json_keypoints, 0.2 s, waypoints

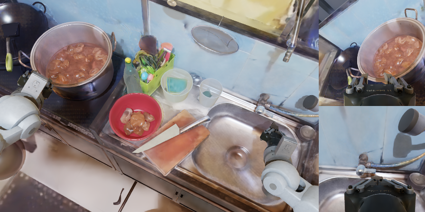R 497 -301 104, 81 -22 -54, -26 -97 0, 0. L 499 503 283, 75 27 -61, -16 -81 -56, 41. Camera 81 74 1007, 44 5 -90, 12 -99 0
{"right": {"points": [399.9, -274.5, 168.9, 499.7, -291.1, 103.6, 494.5, -310.4, 103.7]}, "left": {"points": [409.2, 471.1, 355.8, 494.1, 478.7, 266.0, 504.1, 528.0, 300.3]}}

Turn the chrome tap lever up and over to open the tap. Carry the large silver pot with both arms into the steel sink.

{"right": {"points": [406.2, -269.0, 129.0, 507.2, -286.2, 65.6, 501.9, -305.5, 65.7]}, "left": {"points": [417.7, 485.9, 353.9, 504.8, 498.7, 266.8, 508.6, 550.1, 299.6]}}
